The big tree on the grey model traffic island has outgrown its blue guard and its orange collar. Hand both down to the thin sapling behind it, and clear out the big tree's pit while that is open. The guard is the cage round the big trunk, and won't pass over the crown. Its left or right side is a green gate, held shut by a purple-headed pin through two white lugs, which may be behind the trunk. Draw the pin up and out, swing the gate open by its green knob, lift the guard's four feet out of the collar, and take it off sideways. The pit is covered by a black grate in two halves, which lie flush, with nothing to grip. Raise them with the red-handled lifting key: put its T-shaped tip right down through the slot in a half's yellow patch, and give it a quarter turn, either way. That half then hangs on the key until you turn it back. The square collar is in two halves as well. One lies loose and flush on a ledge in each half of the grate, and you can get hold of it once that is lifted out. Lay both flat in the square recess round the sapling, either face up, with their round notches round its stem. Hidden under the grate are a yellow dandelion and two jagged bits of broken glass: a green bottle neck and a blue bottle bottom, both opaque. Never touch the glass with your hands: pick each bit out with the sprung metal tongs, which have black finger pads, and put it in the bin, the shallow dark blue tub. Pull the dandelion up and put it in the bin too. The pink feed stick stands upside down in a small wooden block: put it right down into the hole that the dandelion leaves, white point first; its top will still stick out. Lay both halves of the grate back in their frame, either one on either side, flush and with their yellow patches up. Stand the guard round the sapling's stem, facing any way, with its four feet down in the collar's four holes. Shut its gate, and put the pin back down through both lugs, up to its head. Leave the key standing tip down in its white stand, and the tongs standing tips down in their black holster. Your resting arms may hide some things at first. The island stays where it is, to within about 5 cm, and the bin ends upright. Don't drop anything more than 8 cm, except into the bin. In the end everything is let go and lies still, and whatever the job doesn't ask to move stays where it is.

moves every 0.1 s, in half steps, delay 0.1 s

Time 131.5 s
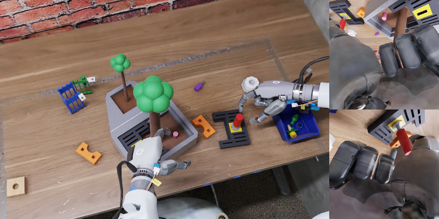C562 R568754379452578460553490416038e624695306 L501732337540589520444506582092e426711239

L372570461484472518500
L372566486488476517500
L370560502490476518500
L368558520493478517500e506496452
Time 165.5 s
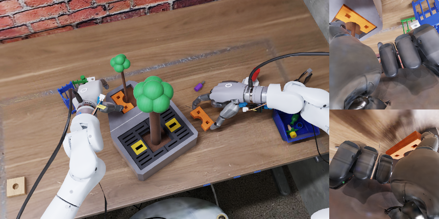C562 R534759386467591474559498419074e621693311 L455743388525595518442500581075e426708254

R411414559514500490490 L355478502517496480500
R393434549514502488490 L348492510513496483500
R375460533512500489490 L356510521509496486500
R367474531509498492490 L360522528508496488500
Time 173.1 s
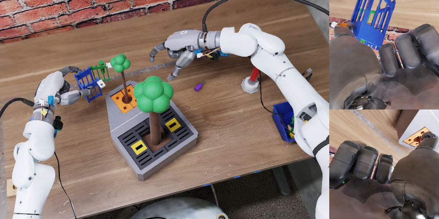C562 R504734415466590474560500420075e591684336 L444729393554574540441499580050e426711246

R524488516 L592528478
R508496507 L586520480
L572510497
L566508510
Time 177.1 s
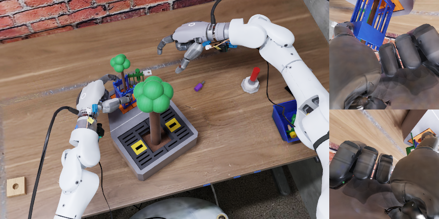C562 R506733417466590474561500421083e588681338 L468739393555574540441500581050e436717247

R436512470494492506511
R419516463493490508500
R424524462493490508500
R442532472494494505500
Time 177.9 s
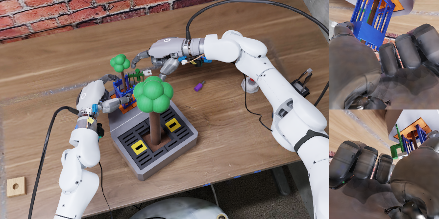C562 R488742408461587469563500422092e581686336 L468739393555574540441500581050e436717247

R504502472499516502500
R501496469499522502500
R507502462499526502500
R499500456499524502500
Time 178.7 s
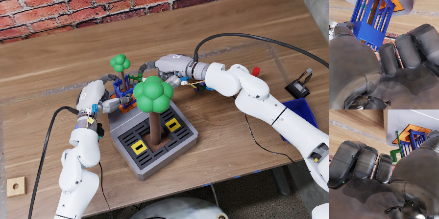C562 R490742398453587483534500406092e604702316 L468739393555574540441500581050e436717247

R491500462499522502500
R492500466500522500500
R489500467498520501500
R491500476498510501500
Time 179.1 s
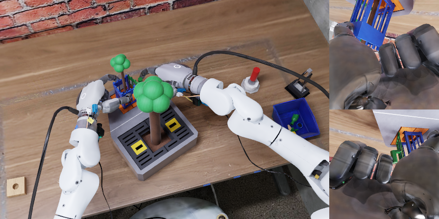C562 R489742393451587491518500402092e606707310 L468739393555574540441500581050e436717247

R494502486
hold
hold
hold
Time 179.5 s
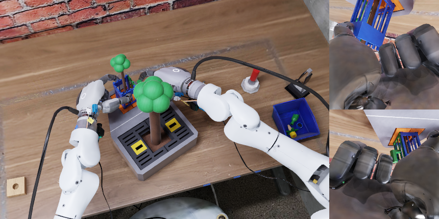C562 R488742391451587491518500402092e605708309 L468739393555574540441500581050e436717247

R516496509 L500500500500500500528
R530488520 L500500500500500500528
R554494535512492483500 L500500500500500500523
R568506546521482467500
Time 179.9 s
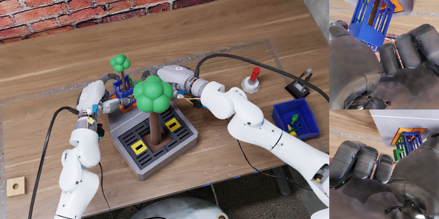C562 R494742393455589492520501402092e608704311 L468739393555574539441501581073e436717247

R578516553528474450500
R582526554533468439500
R578536553536466436500
R574544552536466438500
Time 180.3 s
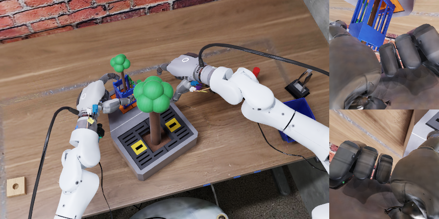C562 R510747404494599509543511410092e612694319 L468739393555574539441500581073e436717247

R574554546534466437500
R577558542532468437500
R572558537531470438500
R567558533528470442500
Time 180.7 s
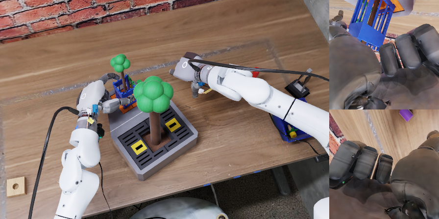C562 R525758413532588536566507425092e612688324 L468739393555574539441500581073e436717247

R547554518518480462500
R526548510508490480500
R510526503502496492500
R504510501
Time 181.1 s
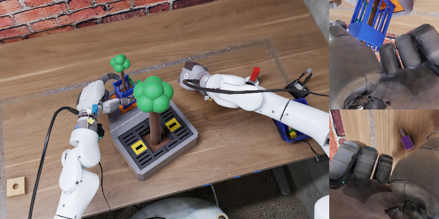C562 R531767416543577547574500433092e610688325 L468739393555574539441500581073e436717247

hold
hold
hold
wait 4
R500502500500500500460
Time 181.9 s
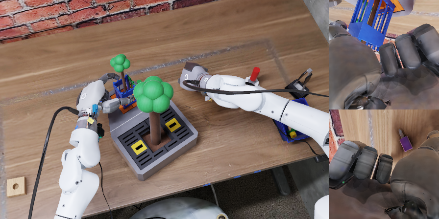C562 R531767416543577547574500433092e610688326 L468739393555574539441500581073e436717247

R500506500500500500460
R501512498500500500463
R501516498500500500483
R501520496500500500493
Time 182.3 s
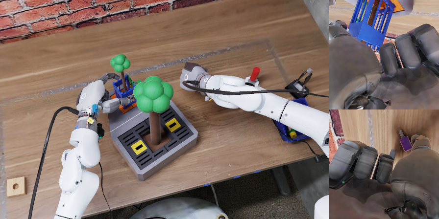C562 R531768416543577548574500433032e609688326 L468739393555574539441500581073e436717247

R501522496
R501522496
R501520498
R502514499
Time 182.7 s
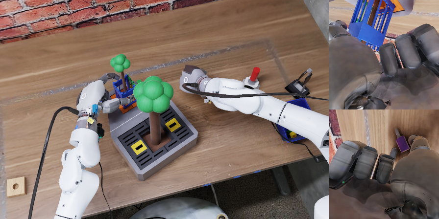C562 R531771416543577548574500433032e609689325 L468739393555574539441500581073e436717247

R502512499
R502508499
R501506496
R501506496
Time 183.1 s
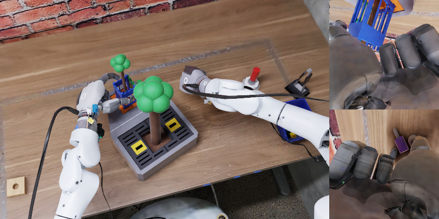C562 R531772416543577548574501433032e608690325 L468739393555574539441500581073e436717247

R501506496
R501506496
R501506496
R501506496
R501506496
R501504496
R501504496
R501504496
R503504497
R501504496
R501504496498500499468
R503504497498500499468
R500500500500500500491
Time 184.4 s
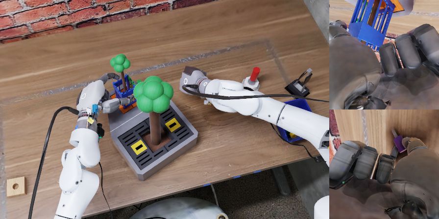C562 R531773416543577548574500433011e608690325 L468739393555574539441500581073e436717246

R502500501500500500492
R502500501500500500492
R502500501500500500492
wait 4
R498482499 L484490491
R497466497499500502492 L470480480
R473440492490508518492 L439472467498500501500
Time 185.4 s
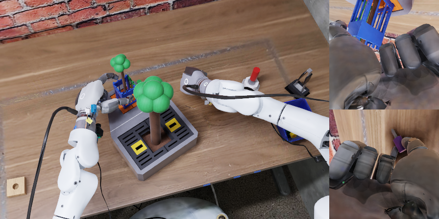C562 R532771415543577546574499433011e609689325 L465737392555574540441500581073e433716244

R452420487484514531492 L419472456497500503500
R432406483480520546492 L389480453496498507500
R422404474474526557492 L376490454493496510500
R423410470471528560492 L373498457492496512500
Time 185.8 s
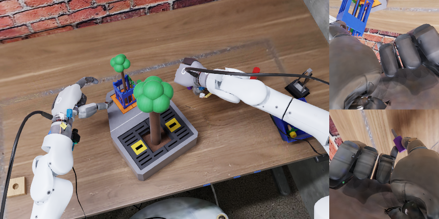C562 R519757409522594526563507422011e611688324 L446733383552577537441501581073e426711237

R425414471469528562492 L383498460493496510500
R427416471469530562492 L411504471493498508500
R427418471469530562492 L436506478496498505500
R426420467469528562492 L472504487
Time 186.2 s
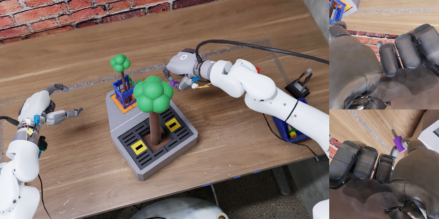C562 R504741402482598502541509409011e612693320 L428732378547581535440500580073e420705232

R427420465467528561492 L490506493
R427420465467528561492 L501504496
R425420465469528560492 L501502498
R437440468475524549492 L501502498
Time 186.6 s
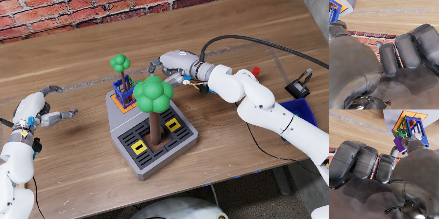C562 R489726395442580488520499402011e609702313 L427733377546581535439500579073e419705232

R446456471477520541492
R469488484486512525492
R486510491494506513492
R498510499
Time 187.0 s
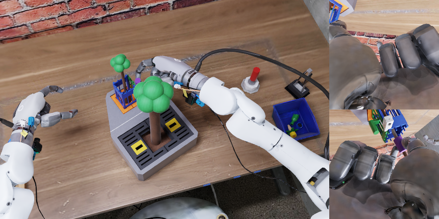C562 R482723390426566486511492401011e604710307 L427733377546581535439500580073e419705232

hold
R499494502
R499492504
R499492504
R499492504
R498492501
R498492501
R499494502
R499494502
R499494502
R499494502
R499494502
R499494504
R497496503
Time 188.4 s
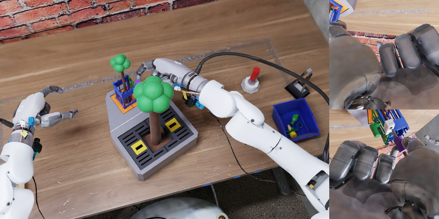C562 R482724390426565486511491401011e603711305 L427733377546581535439500580073e419705231

R497504503
R499512502
R500522500
R501530498
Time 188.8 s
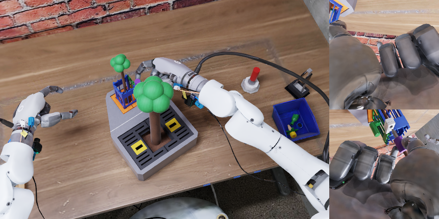C562 R481724391425565486511492401011e603711305 L427733377546581535439500580073e419705231

R501536498
R501536498
R501522498
R501512498
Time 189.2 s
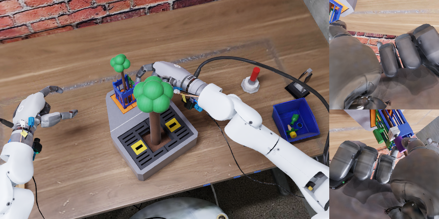C562 R481730391425565486511492401011e603712304 L427733377546581535439500580073e419705231

R501504498
R500504500
R500504500
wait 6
R500500500500500500524
R500500500500500500524
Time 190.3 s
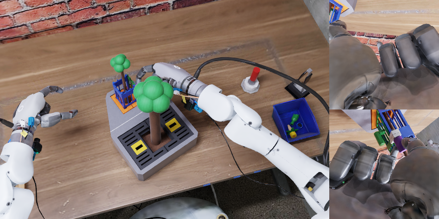C562 R481730391425565486511492401013e603712304 L427733377546581535439500580073e419705231

R500500500500500500517
hold
hold
hold
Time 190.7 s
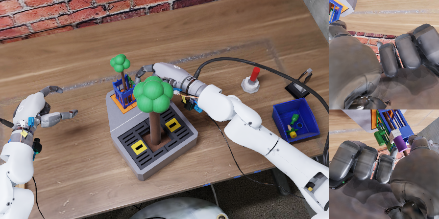C562 R481730391425565486511492401030e604712304 L427733377546581535439500580073e419705231

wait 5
R514484502
R526470504
R553464512
R571470515502502499500
R604490523506506495500
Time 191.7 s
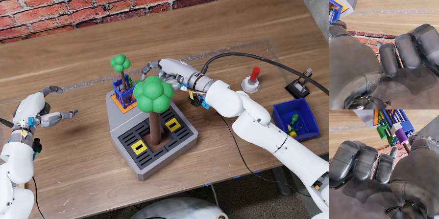C562 R490725393426566487511492401030e609709303 L427733377546581535439500580073e419705231

R625506523506508494500
R639520526506508494500
R637520525506508495500
R632524528506510495500
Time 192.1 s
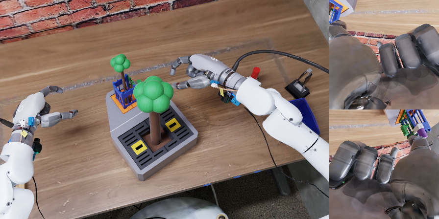C562 R514726397428569493507497400030e622703296 L427733377546581535439500580073e419705231

R628524527506510494500
R595518518504506495500
R567512512
R532506506
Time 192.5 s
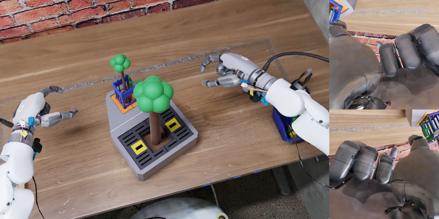C562 R533729401429571498503500400030e629699291 L427733377546581535439500580073e419705231

R513504504
hold
hold
hold
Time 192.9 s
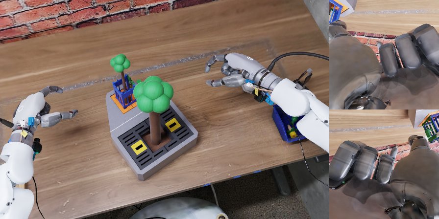C562 R535730401430571498502500400030e630698290 L427733377546581535439500580073e419705231

hold
hold
hold
hold
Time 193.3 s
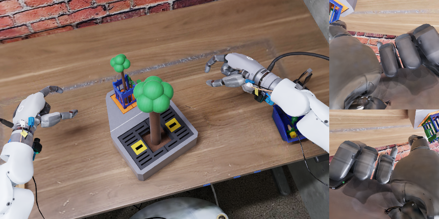C562 R535730401429571498502499400030e630698290 L427733377546581535439500580073e419705231

hold
hold
hold
hold
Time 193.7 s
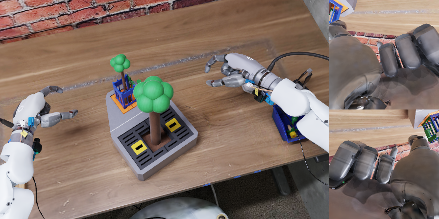C562 R535730401429571498502499400030e630698290 L427733377546581535439500580073e419705231

hold
hold
hold
hold
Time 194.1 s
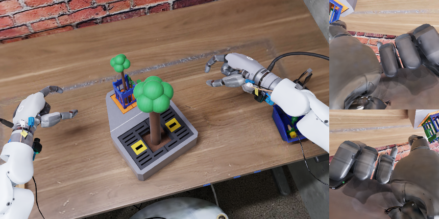C562 R535730401429571498502499400030e630698290 L427733377546581535439500580073e419705231

done
